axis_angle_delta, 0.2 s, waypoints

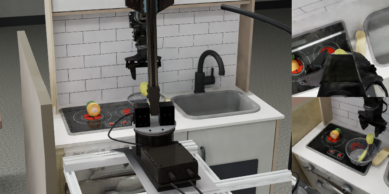R 313 -79 107, 23 -12 -96, -34 -94 4, 48. Camera -1036 367 577, 89 -30 -36, -32 -95 0

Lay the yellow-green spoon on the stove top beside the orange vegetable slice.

position: 0.1 -0.3 -0.6; rotation: -0.18 0.44 -0.88 1.1; gripper: 4.8
